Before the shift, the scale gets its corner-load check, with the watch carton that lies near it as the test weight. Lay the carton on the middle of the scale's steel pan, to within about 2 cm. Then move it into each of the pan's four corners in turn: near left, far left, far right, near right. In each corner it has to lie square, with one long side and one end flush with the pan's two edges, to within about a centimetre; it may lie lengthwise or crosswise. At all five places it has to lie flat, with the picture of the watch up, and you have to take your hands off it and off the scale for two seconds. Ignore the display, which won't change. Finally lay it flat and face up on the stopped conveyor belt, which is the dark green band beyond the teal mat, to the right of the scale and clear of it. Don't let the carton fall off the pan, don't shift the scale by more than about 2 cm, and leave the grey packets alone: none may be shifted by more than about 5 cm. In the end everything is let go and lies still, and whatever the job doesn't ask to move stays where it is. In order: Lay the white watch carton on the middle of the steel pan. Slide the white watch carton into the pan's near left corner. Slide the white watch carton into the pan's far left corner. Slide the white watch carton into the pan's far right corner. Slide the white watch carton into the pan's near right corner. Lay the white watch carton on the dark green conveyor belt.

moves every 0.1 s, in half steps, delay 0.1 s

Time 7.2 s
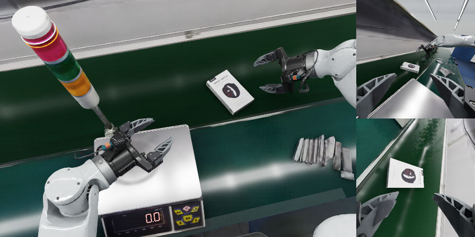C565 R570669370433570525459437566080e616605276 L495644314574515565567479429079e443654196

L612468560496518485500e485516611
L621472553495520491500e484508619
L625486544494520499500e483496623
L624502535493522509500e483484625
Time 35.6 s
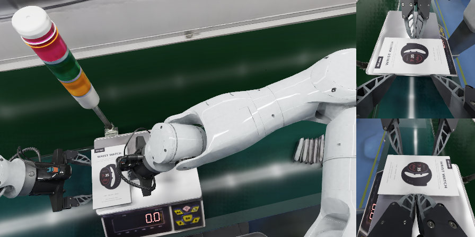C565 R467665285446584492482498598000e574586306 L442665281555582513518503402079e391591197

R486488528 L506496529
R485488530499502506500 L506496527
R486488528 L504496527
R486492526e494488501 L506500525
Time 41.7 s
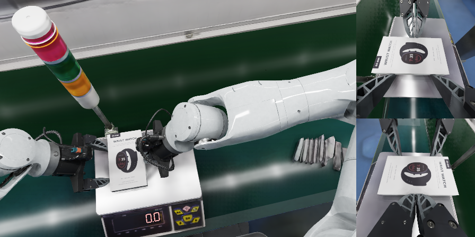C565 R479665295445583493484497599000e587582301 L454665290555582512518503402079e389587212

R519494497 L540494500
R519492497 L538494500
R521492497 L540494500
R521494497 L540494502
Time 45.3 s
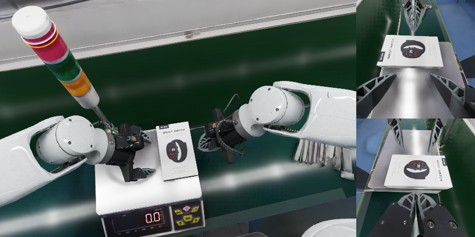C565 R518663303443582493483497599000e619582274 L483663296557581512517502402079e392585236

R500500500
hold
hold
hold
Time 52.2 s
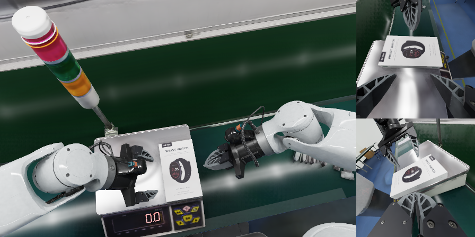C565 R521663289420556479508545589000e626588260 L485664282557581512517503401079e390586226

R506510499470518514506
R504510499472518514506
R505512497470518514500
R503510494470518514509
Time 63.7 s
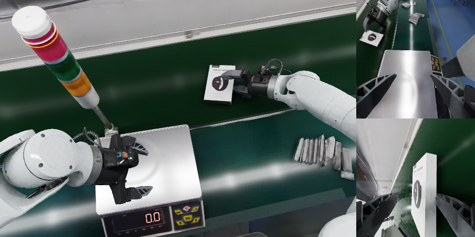C565 R544684373423547543548587491078e609607283 L483646282557581512517503401079e389583220

R510502498
R523500495
R531500495
R535500495
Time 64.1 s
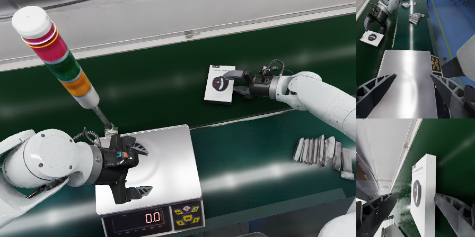C565 R547684372423546543548587492078e609607283 L483646282557581512517503401079e389583220

R533498495
R533496495
R527488496
R523482497
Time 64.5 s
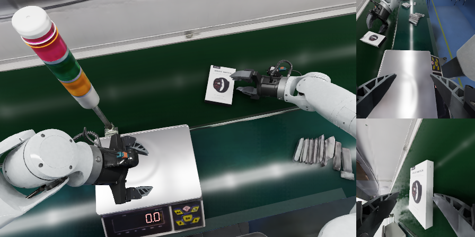C565 R553683371423547543548587491078e611606281 L483646282557581512517503401079e389583220

R514474498
R508470499
R506466501
R504466503
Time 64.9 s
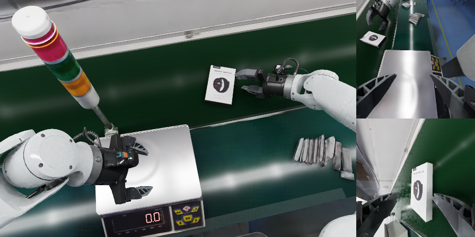C565 R556678370423547543548587491078e614603279 L483646282557581512517503401079e389583220

R504466503
R504464503
R504464503
R504466503
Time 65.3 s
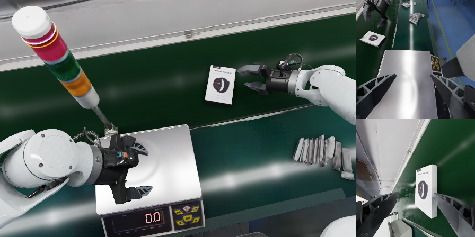C565 R556672370423547543548587491078e616601277 L483646282557581512517503401079e389583220

R502478502
R500488502
R500496500
R500496502
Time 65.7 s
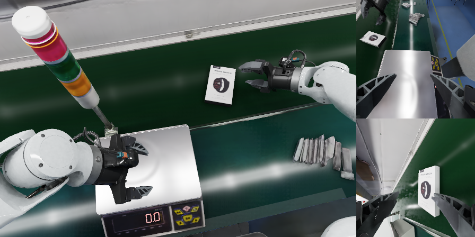C565 R557670370423547543548587491078e617599276 L483646282557581512517503401079e389583220

R500496502
R500496502
hold
hold
hold
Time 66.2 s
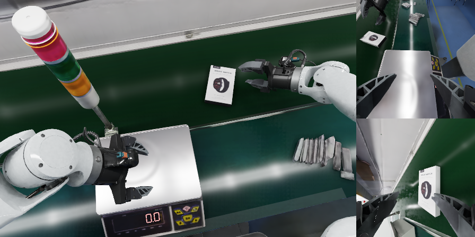C565 R557670370423547543548587491078e617599276 L483646282557581512517503401079e389583220

hold
hold
hold
hold
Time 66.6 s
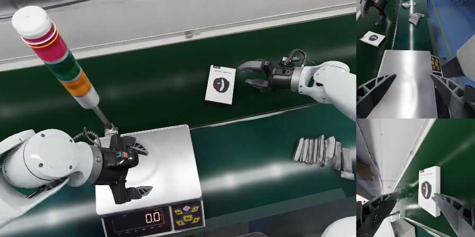C565 R557670370423547543548587491078e617599276 L483646282557581512517503401079e389583220

hold
hold
hold
hold
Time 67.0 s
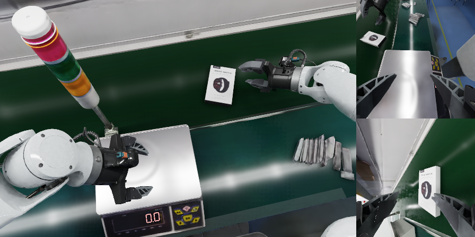C565 R557670370423547543548587491078e617599276 L483646282557581512517503401079e389583220

hold
hold
hold
hold
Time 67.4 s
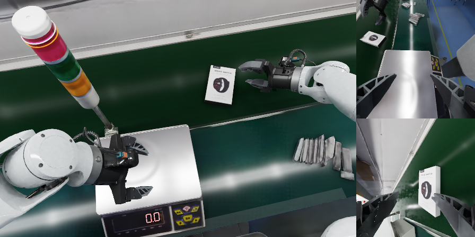C565 R557670370423547543548587491078e617599276 L483646282557581512517503401079e389583220

done
